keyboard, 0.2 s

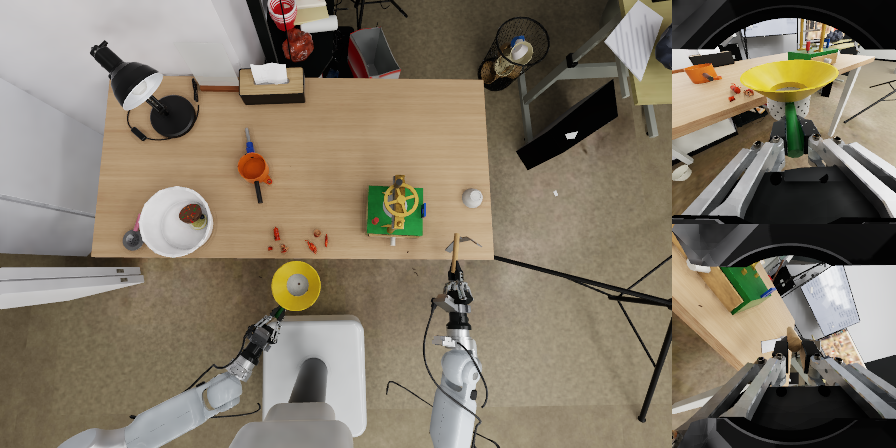R 364 1003 5, 5 16 99, 52 -85 11, 16. L -168 1089 -128, 52 30 80, 84 0 -54, 16. Camera 1127, 0 99 13, 100 0 0

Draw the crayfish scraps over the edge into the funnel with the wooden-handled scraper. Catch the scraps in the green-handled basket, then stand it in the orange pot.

R> a23 r3 s5 i1 q1 j5 x16 L> d10 f20 s2 e2 x16
